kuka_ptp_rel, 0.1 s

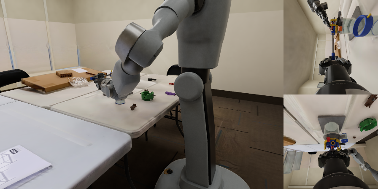R joints 28 56 -104 80 -99 -19 38, 520 2 172, 5 88 -47, -100 6 1, 4. L joints 67 -28 18 -99 35 12 -34, 524 213 153, 91 -42 1, 0 -1 -100, 18. Camera -246 975 371, 49 -82 -29, -86 -51 0

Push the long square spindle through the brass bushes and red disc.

R: GRIP(0.0)
L: PTP_REL {A1 -0.01, A2 -0.19, A3 0.09, A4 -0.16, A5 0.14, A6 0.30, A7 0.12}
L: GRIP(0.0)
